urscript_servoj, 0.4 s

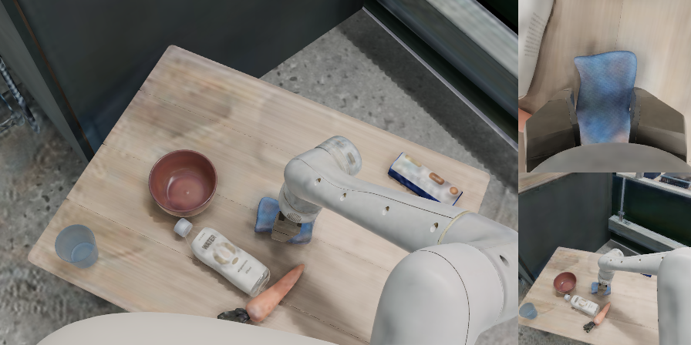R joints 0 50 40 85 -26 50 -38, 583 2 37, 3 21 -98, 99 -15 0, 55. Camera 105 -13 1272, 42 6 -90, 13 -99 0
servoj([0.0007, 0.8779, 0.7023, 1.4817, -0.4556, 0.8679, -0.6576])
rq_move(145)

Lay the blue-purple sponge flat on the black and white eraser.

servoj([-0.0499, 0.9297, 0.6898, 1.3077, -0.4546, 0.9591, -0.6503])
rq_move(225)
